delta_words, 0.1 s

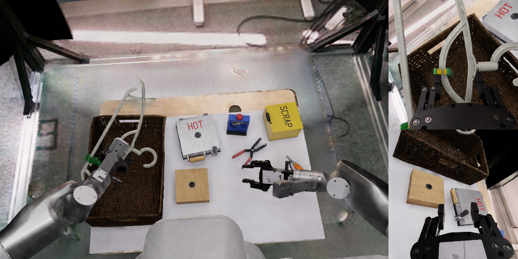R 143 1020 309, -92 33 22, 0 -55 84, 38. L -245 1010 378, 21 60 78, 84 29 -45, 47. Camera 1238, -2 91 41, 100 2 0

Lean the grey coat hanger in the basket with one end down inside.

R right 0 tipaway 0 open 1 L right 4 down 1 away 11 tipnear 1 ccw 9 close 38
